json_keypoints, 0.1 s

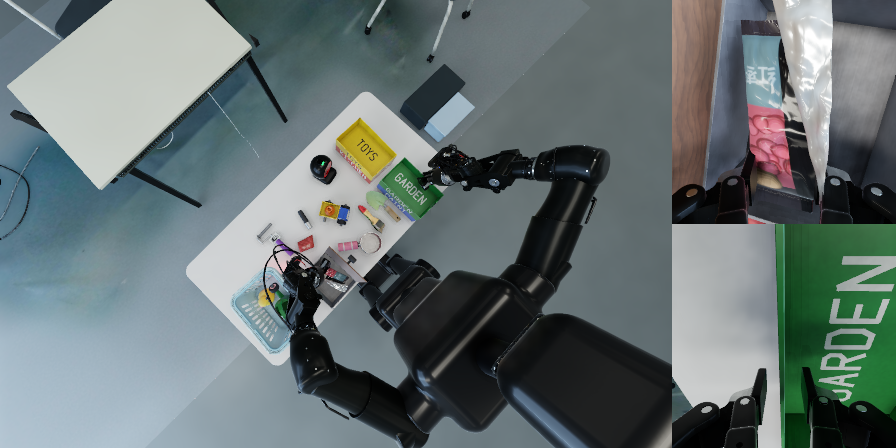R 333 -394 99, 34 -1 -94, 2 100 -1, 31. L 347 172 91, -14 -21 -97, -22 96 -18, 40. Camera 385 66 1047, 7 -7 -100, -71 -71 0
{"right": {"points": [292.6, -392.4, 211.7, 332.8, -419.3, 99.0, 333.6, -368.8, 98.6]}, "left": {"points": [363.6, 197.5, 207.2, 340.3, 200.9, 85.7, 353.3, 143.3, 96.4]}}

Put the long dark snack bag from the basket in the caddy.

{"right": {"points": [293.5, -392.0, 211.8, 334.0, -418.2, 99.2, 334.8, -368.9, 98.8]}, "left": {"points": [362.4, 197.4, 181.1, 339.1, 199.3, 60.0, 351.7, 144.3, 70.3]}}
